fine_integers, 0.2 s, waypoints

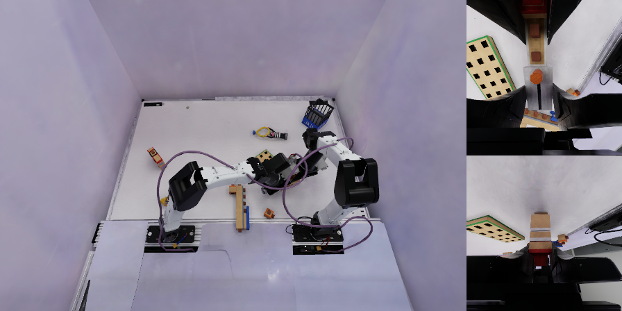R 224 -217 73, -16 23 -96, -93 -37 7, 31. L 189 -131 72, 20 -49 -85, -92 -39 1, 50. Camera -178 27 953, 51 1 -86, 0 -100 -2
22438,-21679,7323,-24881,17078,3947,3122,18860,-13115,7154,22944,-15155,6475,4995

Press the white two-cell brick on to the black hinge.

22530,-23726,5209,-25713,17427,2774,0,18860,-13114,7154,22945,-15155,6474,855
